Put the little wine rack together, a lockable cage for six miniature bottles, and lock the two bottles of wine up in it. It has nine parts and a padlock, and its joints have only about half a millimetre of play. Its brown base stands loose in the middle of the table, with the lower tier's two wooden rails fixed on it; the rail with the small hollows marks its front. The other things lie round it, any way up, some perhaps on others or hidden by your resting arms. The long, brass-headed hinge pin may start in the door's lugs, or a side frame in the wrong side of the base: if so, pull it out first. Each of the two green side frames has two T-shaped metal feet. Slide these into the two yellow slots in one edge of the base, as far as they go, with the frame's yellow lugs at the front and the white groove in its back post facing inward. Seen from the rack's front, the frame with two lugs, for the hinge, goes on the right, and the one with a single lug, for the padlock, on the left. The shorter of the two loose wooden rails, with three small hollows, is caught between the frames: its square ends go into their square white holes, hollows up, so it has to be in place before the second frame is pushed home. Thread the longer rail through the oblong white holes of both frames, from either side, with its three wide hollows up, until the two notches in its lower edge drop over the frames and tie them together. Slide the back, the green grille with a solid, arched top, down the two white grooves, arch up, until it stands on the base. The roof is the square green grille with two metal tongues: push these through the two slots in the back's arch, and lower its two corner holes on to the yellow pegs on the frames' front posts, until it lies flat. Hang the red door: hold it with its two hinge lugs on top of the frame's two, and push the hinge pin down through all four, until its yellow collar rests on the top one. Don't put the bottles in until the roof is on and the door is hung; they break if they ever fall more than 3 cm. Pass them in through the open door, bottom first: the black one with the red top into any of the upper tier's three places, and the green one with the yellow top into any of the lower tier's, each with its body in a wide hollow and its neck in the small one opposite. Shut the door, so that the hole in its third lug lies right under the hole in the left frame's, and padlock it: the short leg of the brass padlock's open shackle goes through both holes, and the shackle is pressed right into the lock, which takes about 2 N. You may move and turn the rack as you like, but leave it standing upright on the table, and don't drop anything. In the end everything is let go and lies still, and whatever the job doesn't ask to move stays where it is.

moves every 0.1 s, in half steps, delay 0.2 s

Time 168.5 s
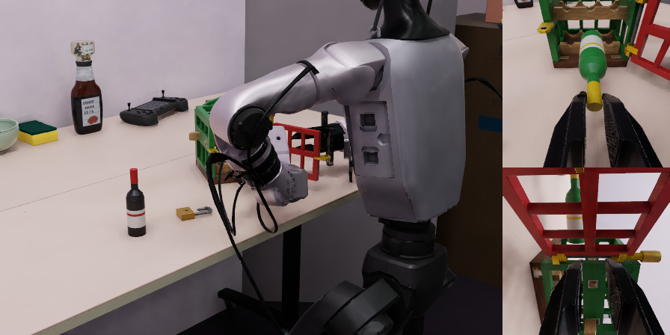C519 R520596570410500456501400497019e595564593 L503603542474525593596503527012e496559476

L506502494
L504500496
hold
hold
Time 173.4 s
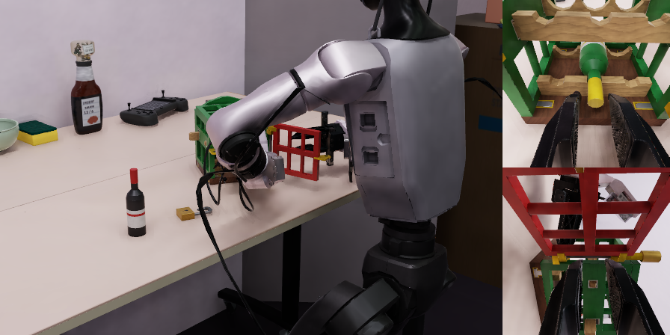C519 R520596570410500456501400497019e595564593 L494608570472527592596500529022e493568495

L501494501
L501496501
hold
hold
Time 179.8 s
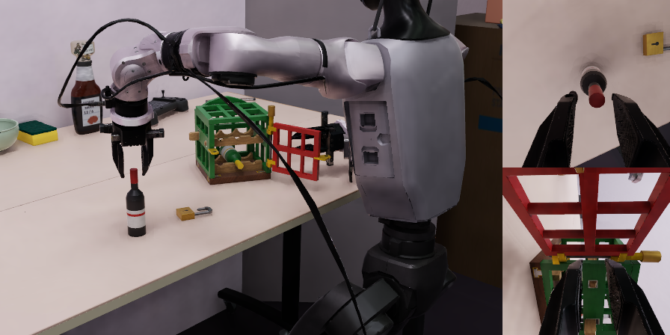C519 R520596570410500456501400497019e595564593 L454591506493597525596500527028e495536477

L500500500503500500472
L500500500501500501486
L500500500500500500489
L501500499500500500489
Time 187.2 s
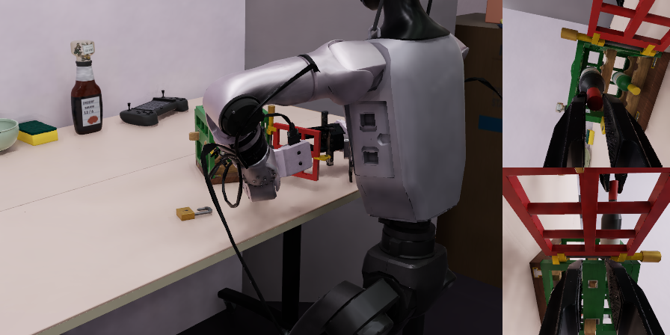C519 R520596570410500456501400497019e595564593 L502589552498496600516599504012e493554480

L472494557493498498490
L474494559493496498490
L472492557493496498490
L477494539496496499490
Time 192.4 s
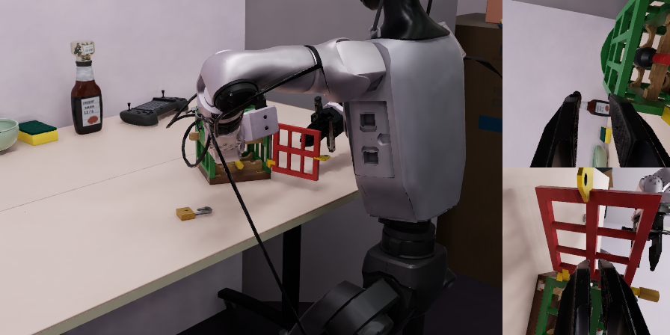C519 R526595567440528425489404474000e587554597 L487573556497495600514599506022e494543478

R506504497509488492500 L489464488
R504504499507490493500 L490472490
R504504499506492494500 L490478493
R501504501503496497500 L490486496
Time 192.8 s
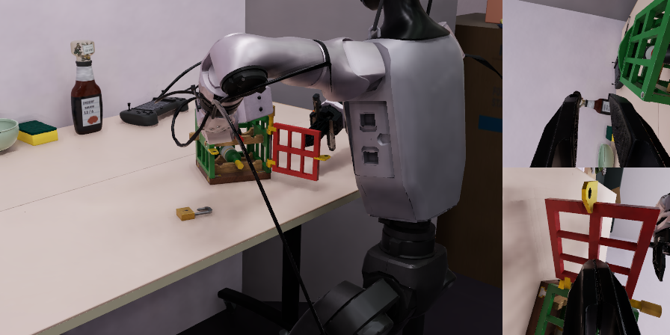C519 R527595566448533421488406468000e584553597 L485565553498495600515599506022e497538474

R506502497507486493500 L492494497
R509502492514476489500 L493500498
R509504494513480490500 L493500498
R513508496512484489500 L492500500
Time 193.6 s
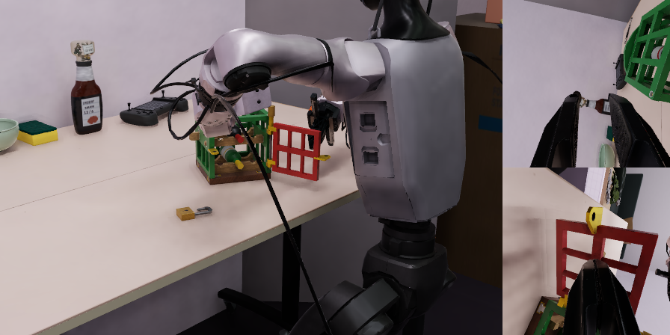C519 R530596563470547417487412455000e579550598 L485563553498495600516599506022e497537473

R499504504
R499502504
R497500503
R497500503
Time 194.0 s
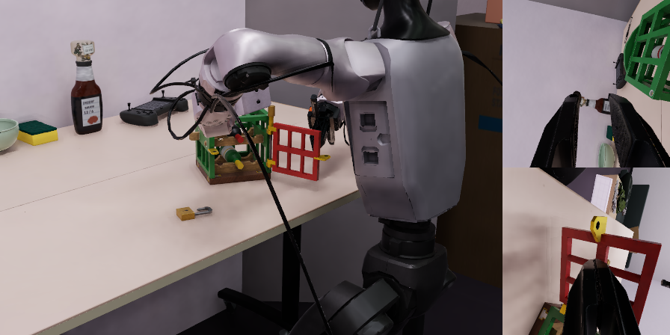C519 R531597563473549417486413453000e577549597 L484563553497495600516599506022e497537473

R497500503
hold
hold
hold
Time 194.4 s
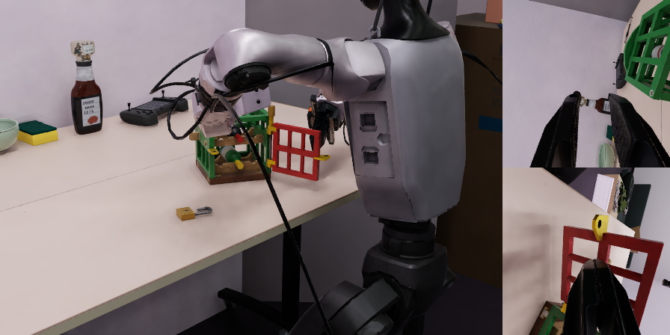C519 R530597563473549418485413453000e578549598 L484563553497495600516599506022e497537473

R490498481500516500500
R481498466500532500500
R471492450494542503500
R461490448496544504500
R457490453496544504500
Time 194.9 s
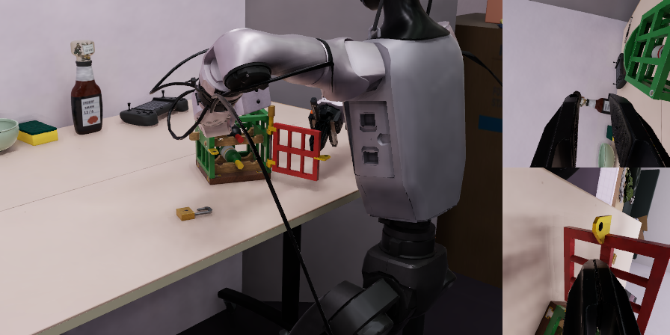C519 R529598559461552423478414454000e582550598 L484563553497495600516599506022e498537473

R454490458497546503500
R451492467497546503500
R450492474497546503500
R447494479497546503500
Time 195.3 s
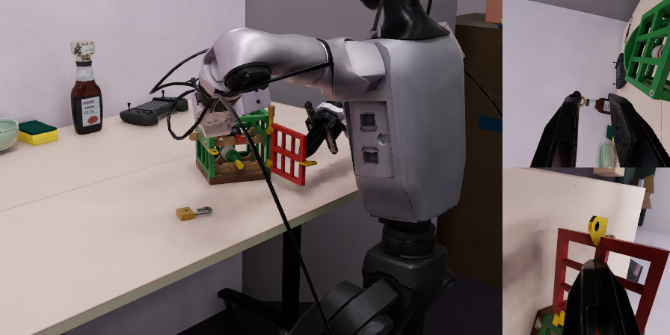C519 R521598552442551436468414461000e585554597 L484563553497495600516599506022e498537473

R447494485499546501500
R446494493500548503500
R446494502501548501500
R445492509501546501500
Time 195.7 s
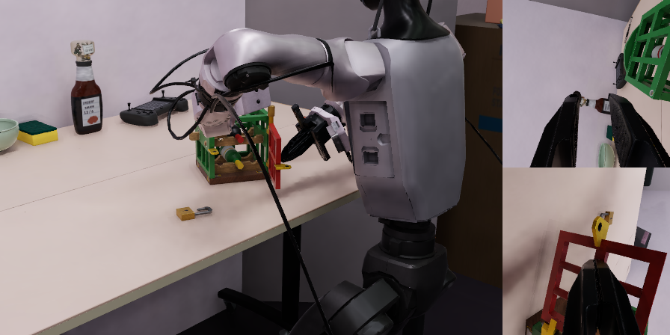C519 R512598548427550453458413472000e581561595 L484563553497495600516599506022e498537473

R445490517501546504500e458556468
R447492526501548504500e460550464
R447490532503548506500
R450490540504548504500
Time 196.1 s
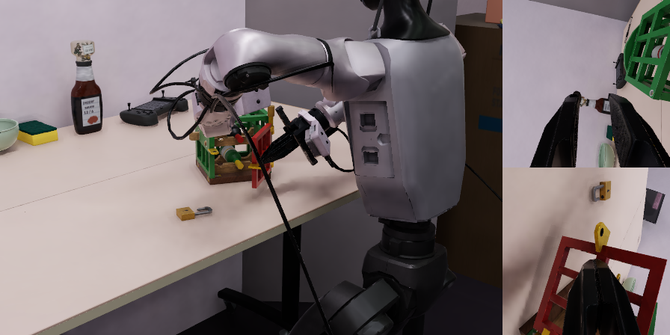C519 R503598548418551473451414485000e572569590 L484563553497495600516599506022e498537473

R458492540503544506500
R473492532503532506500
R480492528503526506500
R481490524501522504500
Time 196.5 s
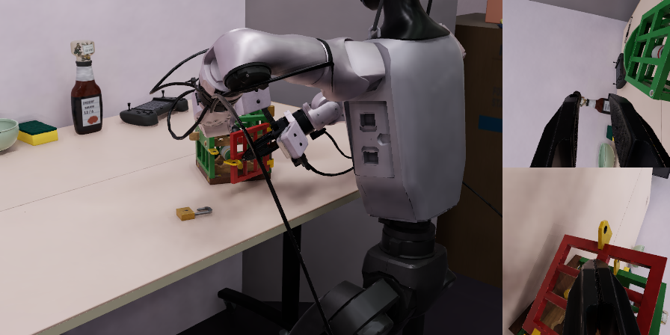C519 R496598554414551495449414496000e565574585 L484563553497495600516599506022e498537473

R483488519501520504500
R488488514501514504500
R488488514501514507500
R490488513500514506500
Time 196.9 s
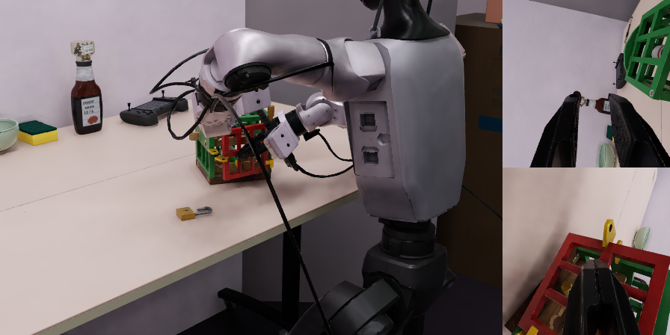C519 R493598558415552506448414501000e562575582 L484563553497495600516599506022e498537473

R488488511500512506500
R490488513500512506500
R488488514501514507500
R491486508501510507500
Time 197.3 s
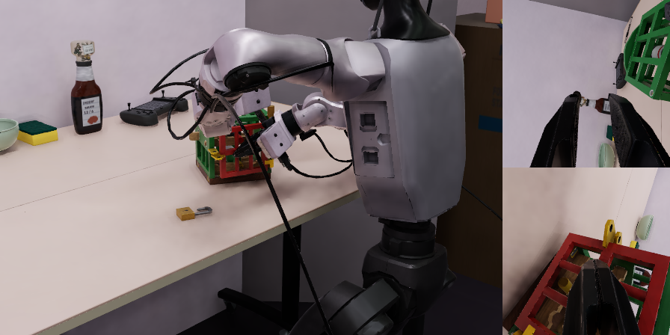C519 R492599560416552512448415505000e560575580 L484563553497495600516599506022e498537473

R494486506501506507500
R497488500500502506500
R497488497
R497488497
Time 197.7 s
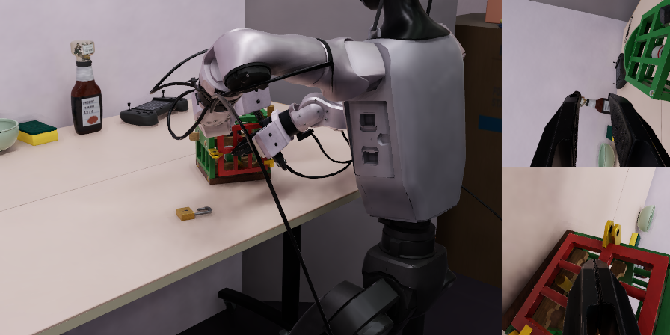C519 R491598561416551517449414507000e559575580 L484563553497495600516599506022e498537473

R497488497
R497490497
R499494496
hold
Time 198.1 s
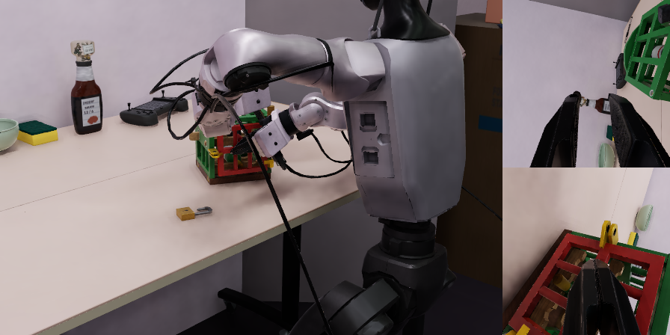C519 R491597561415550517450413507000e559575579 L484563553497495600516599506022e498537473

hold
hold
hold
R497500503500504500500
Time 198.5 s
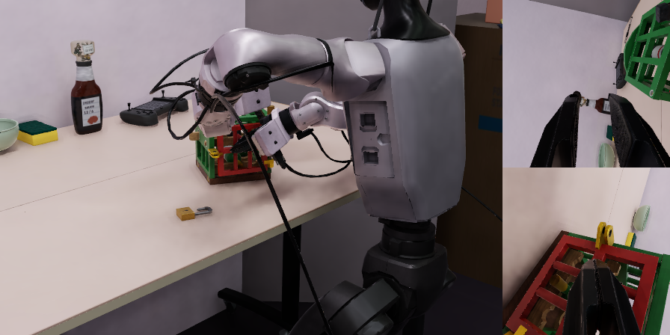C519 R491597561415549517451413507000e559575579 L484563553497495600516599506022e498537473

R494498506499510501500
R496500507500508500500
R497498508
R498498507
R500498506
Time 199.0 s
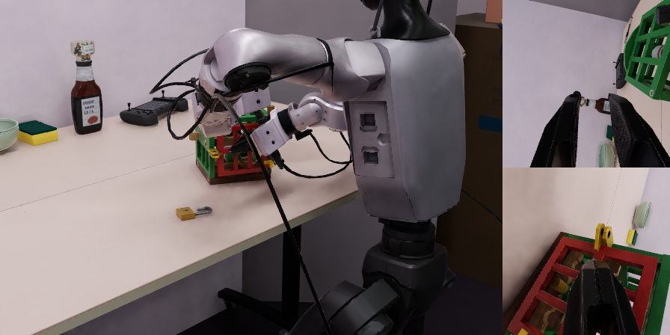C519 R491597561415549519452413509000e558576578 L484563553497495600516599506022e498537473

R500500506
R500500506
hold
hold
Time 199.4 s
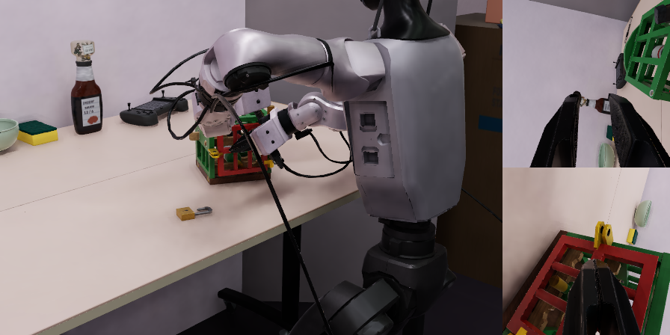C519 R491597561415549519452413510000e558576578 L484563553497495600516599506022e498537473

hold
hold
hold
R499500501500504500500
R497500503
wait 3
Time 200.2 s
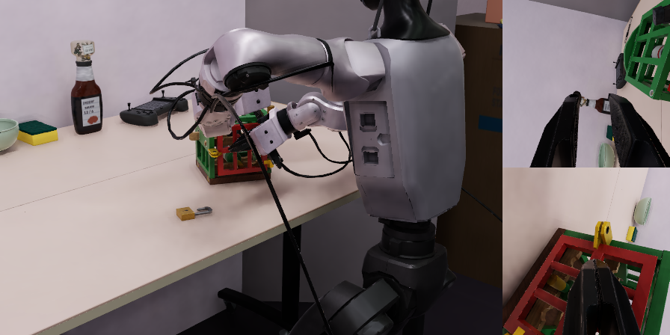C519 R490597562415549521452413510000e557575578 L484563553497495600516599506022e498536473

hold
R507498493 L496514493484498498500
R510494485 L492528483469498497500
R515490478 L489536477461496494500
R516488473 L493540479459496492500
R512494483 L492540477458496491500
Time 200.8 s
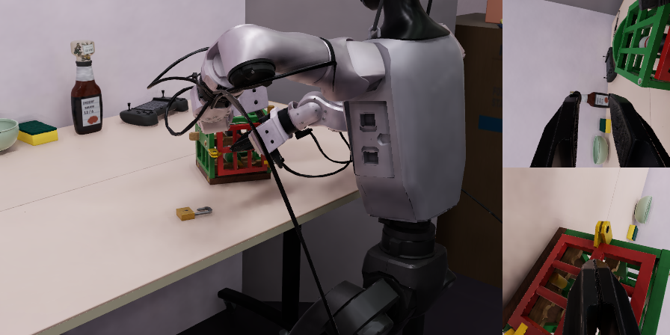C519 R491596560416549522452413510000e556575577 L483567550495510599517598491022e500534471

R507498490e506512494 L493540479458496491500
R504502496e513518493 L492540477459496492500
R500496497 L491540476459496492500
R497496497 L491540476458496494508
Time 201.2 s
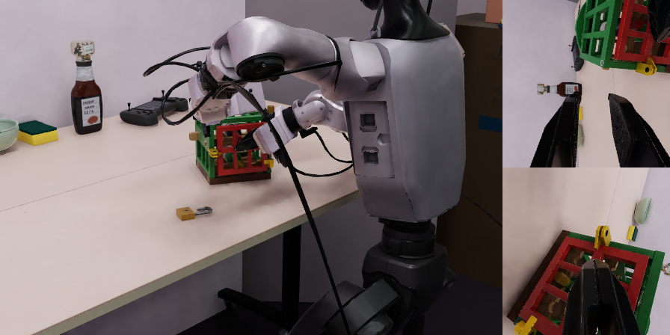C519 R493595559416550522451413511000e555575576 L481575545494536593522591466022e502532470

L488538476458494494508
L486538474458492494510
Re513518493 L486538474458494494507
Re514520492 L486538474458494494510
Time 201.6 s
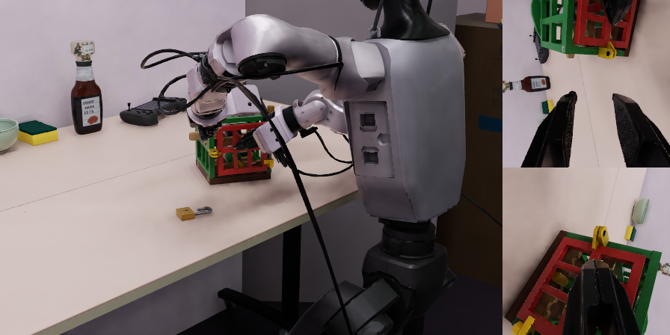C519 R493595559415549522452413510000e557576576 L479582540493560580526578444032e503532469

R499496501 L488538476458494494507
R499494501 L484538471456492495509
L485538473456492495506
L482538473458492494506
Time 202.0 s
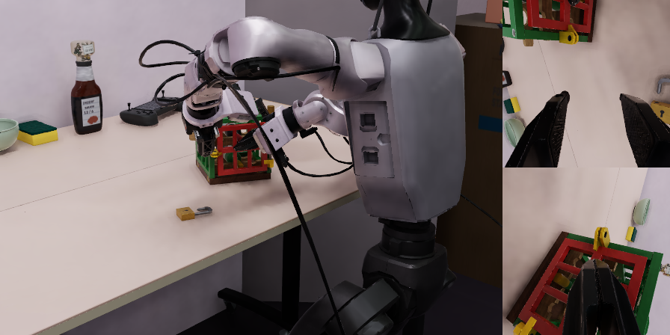C519 R493595558415549521452413510000e558578575 L478589536495579561531559426044e501533471

Re511516492 L482536473458492494500
Re513516490 L481536471458492496500
L482536470458494496500
L485522479472496500500
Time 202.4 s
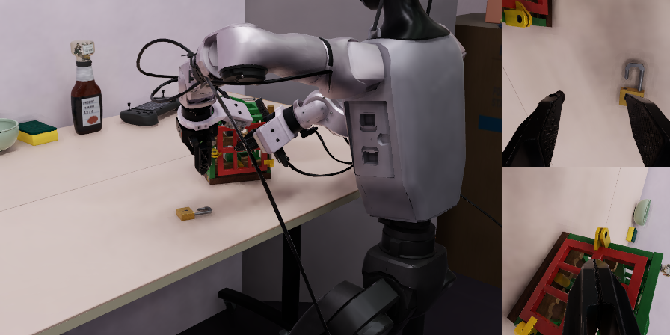C519 R493595558416550521452413511000e559579575 L477596531498592538535536414050e497535475

L483518480473496501500
L486520480473496501500
L485522481473496501500
L486514483482496501500
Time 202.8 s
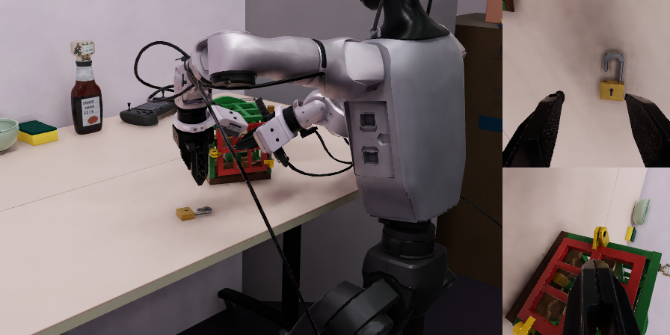C519 R493595559415549521452413510000e559580574 L476600528500598521538520409050e494537479

L487512487484496501500
Re507510493 L489512488484498501500
Re507510493 L489514488484498501500
L487512487484498501500
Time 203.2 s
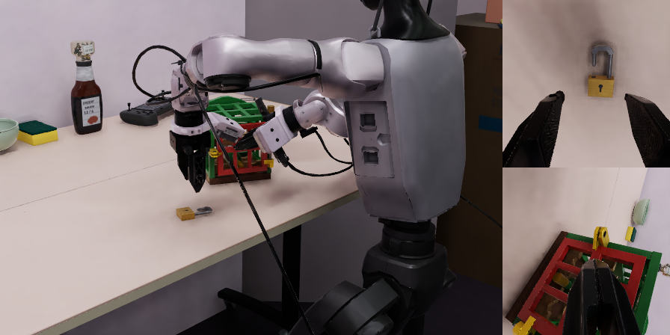C519 R493595558416549521452413510000e560580574 L475603526501599511539510409050e492539482

L489512488482498501500
L490510490486498503500
L490506493491498503500
L492500494
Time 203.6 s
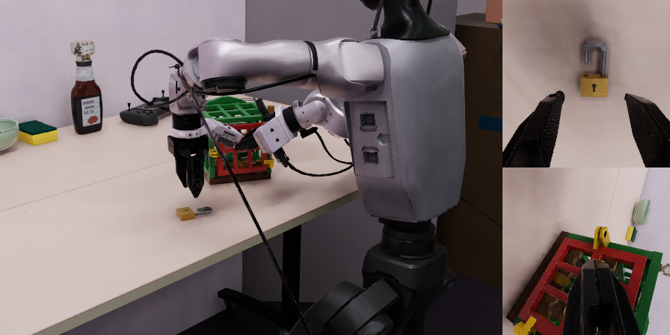C519 R493595559416549521452413510000e560581573 L474605524502600502540501408050e491540484

L493500498
L494500500
L494500500
L494500500
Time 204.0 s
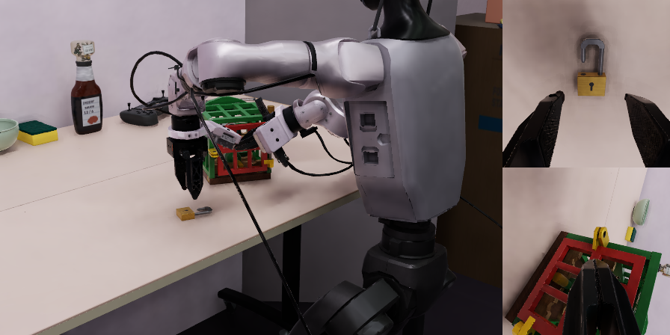C519 R493595559416549521452413510000e560581573 L474605524502600501541500409050e490540485

L494500500
L497500500
hold
hold
L500514500
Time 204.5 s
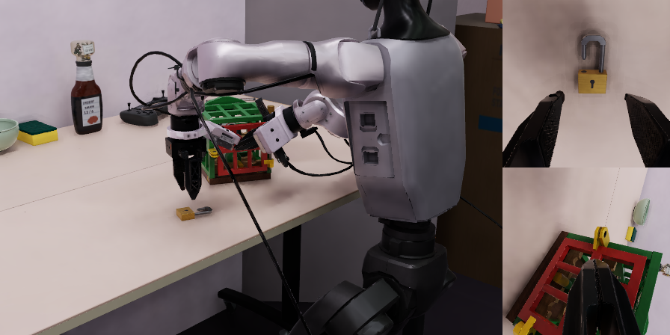C519 R493595559416549521452413510000e560581573 L473605524501600500541500409050e490541485

L501524501
L500528500
L499524499
L497522497
L497520497
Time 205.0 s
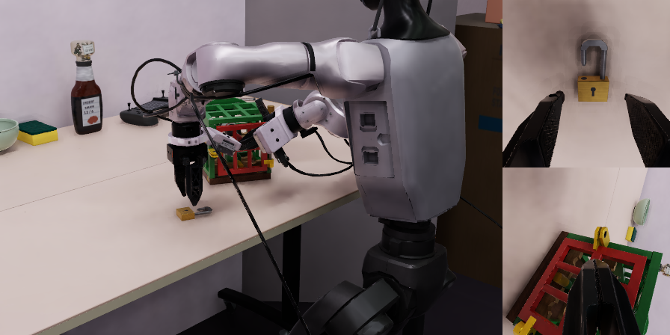C519 R493595559416549521452413510000e560581573 L473609524501600500540499408050e490542486

L499512499
L500512497
L500516497
L500518497
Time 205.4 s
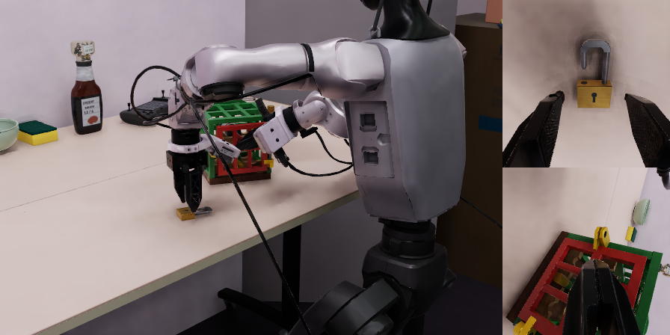C519 R493595559416549521452413510000e560581573 L473612524501600500540500408050e490543487

L499512499
L500506497
L500504497500498500460
L500504497500498500460
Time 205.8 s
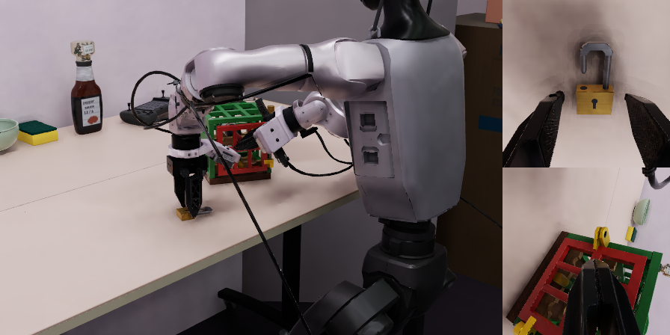C519 R493595558416549521452413510000e560581573 L473613524501600500540500409050e489544487

L501502499500500500465
L501502499500500500472
L501502499500500500472
L500502497500498500472
